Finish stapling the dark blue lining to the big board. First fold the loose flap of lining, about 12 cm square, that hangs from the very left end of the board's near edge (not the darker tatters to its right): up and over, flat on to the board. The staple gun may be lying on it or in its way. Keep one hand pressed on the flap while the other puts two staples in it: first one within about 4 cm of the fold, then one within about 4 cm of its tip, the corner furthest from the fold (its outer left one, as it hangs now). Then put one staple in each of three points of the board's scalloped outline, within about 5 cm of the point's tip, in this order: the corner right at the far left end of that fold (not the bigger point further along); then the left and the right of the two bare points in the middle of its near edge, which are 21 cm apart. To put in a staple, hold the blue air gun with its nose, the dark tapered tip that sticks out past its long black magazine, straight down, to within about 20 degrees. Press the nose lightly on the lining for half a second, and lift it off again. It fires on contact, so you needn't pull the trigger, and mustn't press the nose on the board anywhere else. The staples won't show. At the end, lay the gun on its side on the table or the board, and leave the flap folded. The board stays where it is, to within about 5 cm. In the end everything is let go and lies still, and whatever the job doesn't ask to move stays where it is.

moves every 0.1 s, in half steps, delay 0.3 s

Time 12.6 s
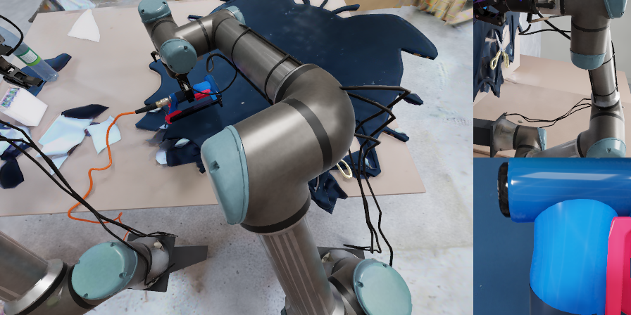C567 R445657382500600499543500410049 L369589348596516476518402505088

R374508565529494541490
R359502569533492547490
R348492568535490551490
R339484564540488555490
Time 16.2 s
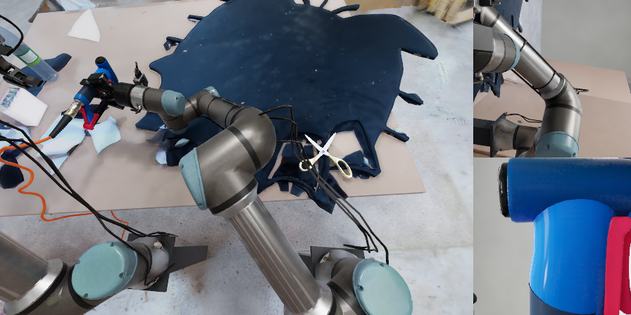C567 R368628370403499522497600491049 L369589348596516476518402505088

L459644565502492501500
L436746602502486501500
L442728592502488501500
L446726583502488501500
L465656554500492500500
L477602533
L487558518
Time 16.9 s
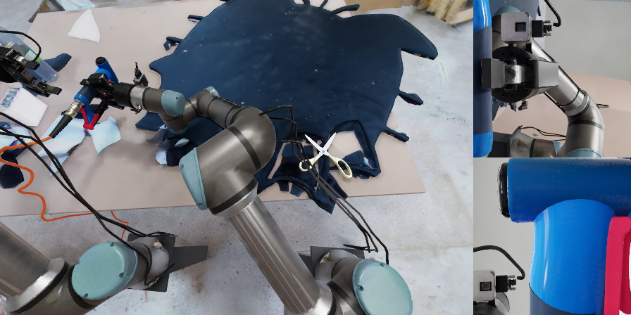C567 R368628370403499522497599491049 L363609357596517480518402504088

L494532508
L496516503
L499510502
L500506500
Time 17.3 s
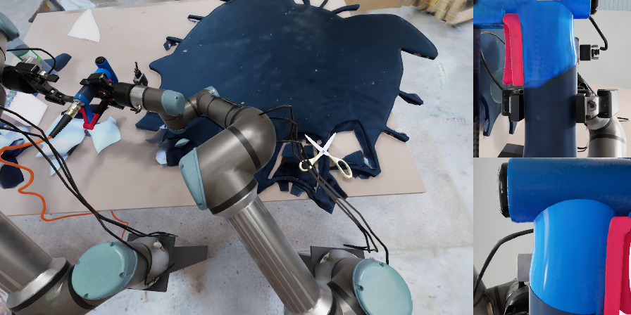C567 R368628370403499522497600491049 L360624362597517482518402505088

hold
hold
hold
hold
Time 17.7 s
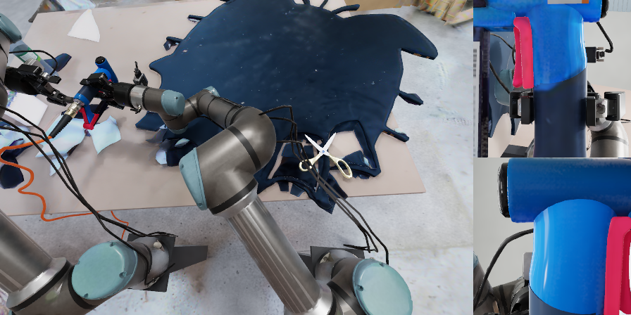C567 R368628370403499522497600491049 L360626363597517483518402505088

hold
L512500499500502500485
L521502499500502500485
L530504499500504500485
L534504499
